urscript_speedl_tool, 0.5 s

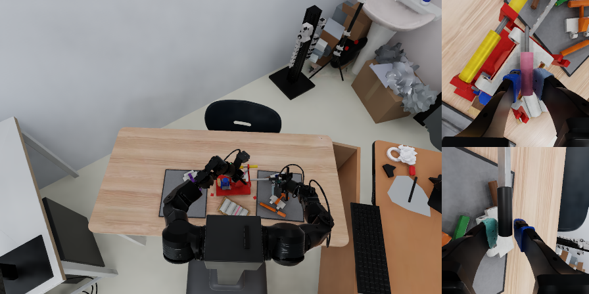R 248 1179 455, -46 63 62, -3 -71 70, 15. L 66 1095 441, 47 87 11, 62 -24 -75, 13. Camera 1246, -2 88 47, 100 2 0

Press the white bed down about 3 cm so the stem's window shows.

speedl(in_tool([0.012, -0.001, 0.006, 0.00, 0.00, 0.00]), a=5) # right
rq_move(255) # right
speedl(in_tool([-0.001, 0.000, 0.000, 0.00, 0.00, 0.00]), a=5) # left
rq_move(255) # left
